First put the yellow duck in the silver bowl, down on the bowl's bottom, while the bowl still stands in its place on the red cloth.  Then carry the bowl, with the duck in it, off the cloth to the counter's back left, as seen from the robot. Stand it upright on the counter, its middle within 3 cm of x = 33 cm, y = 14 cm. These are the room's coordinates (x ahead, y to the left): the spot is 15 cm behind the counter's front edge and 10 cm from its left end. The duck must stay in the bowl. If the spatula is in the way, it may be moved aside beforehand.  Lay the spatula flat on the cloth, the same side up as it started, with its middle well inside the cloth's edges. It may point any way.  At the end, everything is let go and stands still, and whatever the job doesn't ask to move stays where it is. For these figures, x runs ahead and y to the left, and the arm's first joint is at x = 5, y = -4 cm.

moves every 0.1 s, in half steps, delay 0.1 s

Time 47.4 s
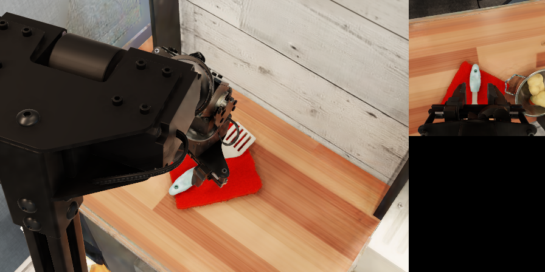C559 R496642329491599509434487574040

R503446504504502499511
R503480506
hold
hold
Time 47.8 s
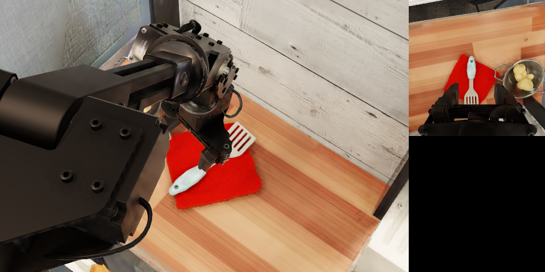C559 R496635329492599511433486573051

hold
hold
hold
hold
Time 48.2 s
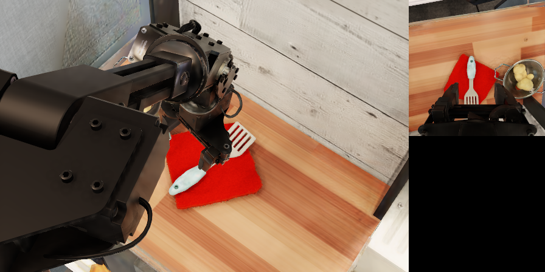C559 R496635329492599511433486573051

hold
hold
hold
hold
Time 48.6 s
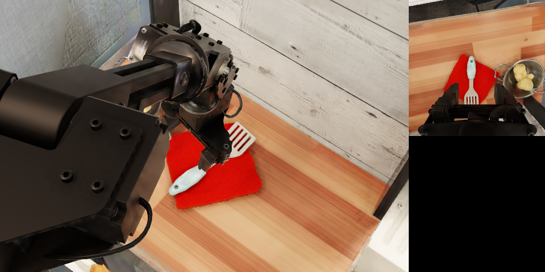C559 R496635329492599511434486574051

hold
hold
hold
hold
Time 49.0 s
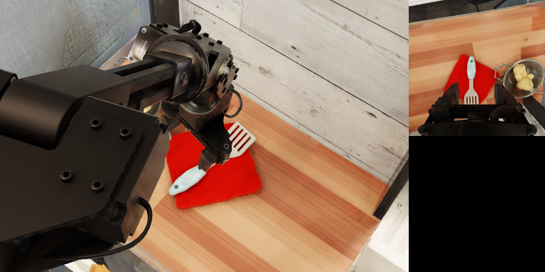C559 R496635329492599511434486574051

done
